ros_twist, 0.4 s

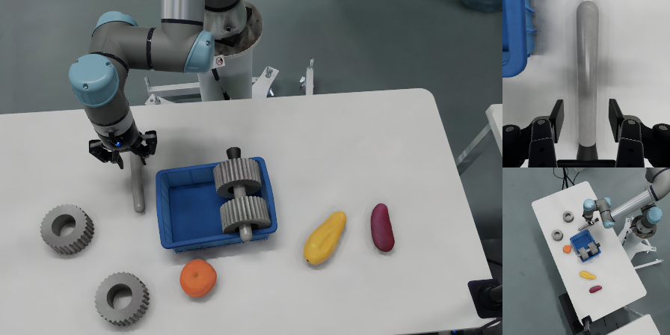R 515 23 65, 0 0 -100, 55 -83 0, 48. Camera 850 440 966, -42 -17 -89, -39 92 1

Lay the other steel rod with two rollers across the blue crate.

twist: {linear: {x: -0.001, y: 0.000, z: -0.061}, angular: {x: 0.01, y: 0.00, z: 0.00}}
gripper: {position: 0.048}
